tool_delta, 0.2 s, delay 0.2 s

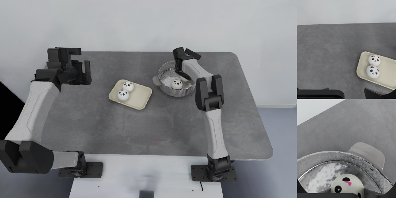R 215 816 732, 43 73 54, 76 3 -65, 58. L -316 606 526, 4 65 76, 100 1 -6, 74. Camera 866, -1 82 57, 100 2 0

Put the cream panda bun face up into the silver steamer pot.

R482511514496498497495 L500500500500500500500
